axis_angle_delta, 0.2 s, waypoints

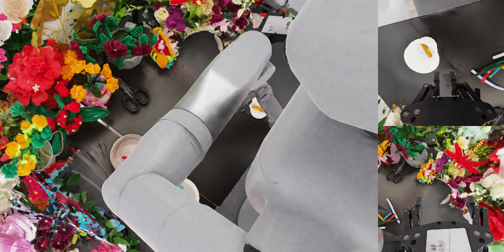R 268 -226 229, 82 11 -56, 15 -99 3, 70. L 197 -131 85, -4 -8 -100, 22 97 -8, 15. Camera 63 261 1249, 17 -23 -96, -81 -59 0

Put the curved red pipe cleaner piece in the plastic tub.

left position: 2.2 2.3 0.0; rotation: 0.11 -0.15 -0.98 9.6; gripper: 1.6
